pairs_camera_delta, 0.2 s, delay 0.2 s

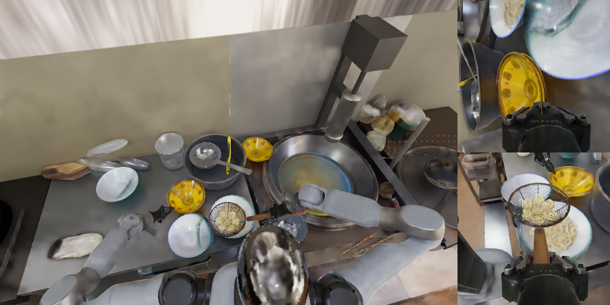R 152 321 1140, -62 48 62, 4 -77 64, 27. L -298 305 1285, 43 -5 90, -38 90 23, 4. Camera 1267, -1 -63 -77

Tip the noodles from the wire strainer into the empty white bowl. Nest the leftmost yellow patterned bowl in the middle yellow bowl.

R: position x=-78 y=-7 z=+15 rotation rx=+4.3 ry=-4.9 rz=-3.8 grip=-27 | L: position x=+1 y=+0 z=+1 rotation rx=+0.0 ry=-0.3 rz=+0.2 grip=+15
